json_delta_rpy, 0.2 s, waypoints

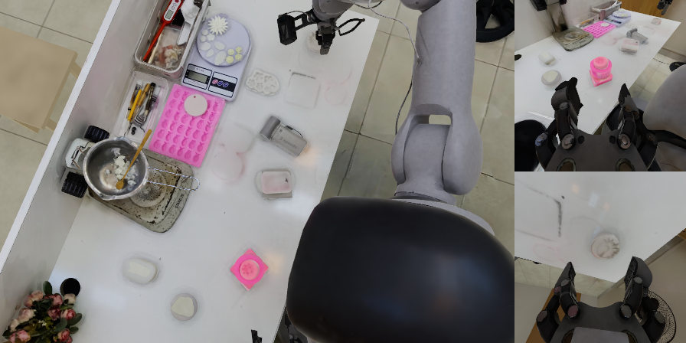R 261 -601 66, -1 0 -100, 46 -89 0, 95. L 148 146 133, 65 -71 -27, -74 -67 0, 68. Camera 228 9 1235, 6 -17 -98, -94 -33 0

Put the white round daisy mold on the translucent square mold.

{"right": {"position": {"x": 1.5, "y": -12.1, "z": -7.4}, "rotation": {"roll": 0.0, "pitch": -0.1, "yaw": -0.3}}, "left": {"position": {"x": -0.1, "y": 0.0, "z": -0.1}, "rotation": {"roll": 0.0, "pitch": -0.1, "yaw": 0.1}, "grip": 0.57}}
